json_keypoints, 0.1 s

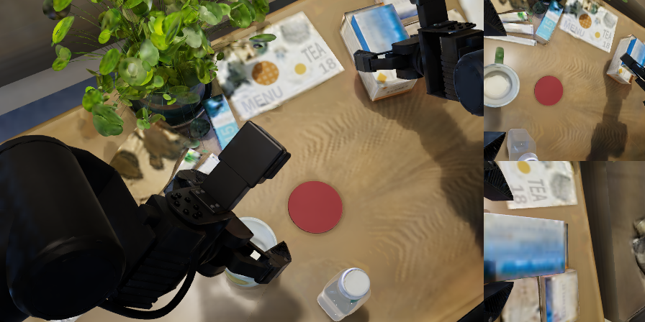R 518 -415 66, 62 -12 -78, -19 -98 0, 95. L 329 -35 224, 16 -48 -86, -96 -29 -2, 108. Camera 161 68 882, 33 -18 -92, -48 -88 0
{"right": {"points": [443.6, -401.1, 159.2, 528.9, -358.7, 66.1, 507.1, -471.9, 66.0]}, "left": {"points": [309.4, 22.6, 327.8, 267.6, -53.9, 223.4, 389.9, -16.5, 225.4]}}

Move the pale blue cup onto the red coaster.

{"right": {"points": [436.5, -400.6, 194.2, 524.2, -351.7, 102.5, 500.9, -477.5, 102.4]}, "left": {"points": [299.5, 27.0, 310.9, 264.1, -55.2, 208.5, 383.3, -8.5, 209.8]}}
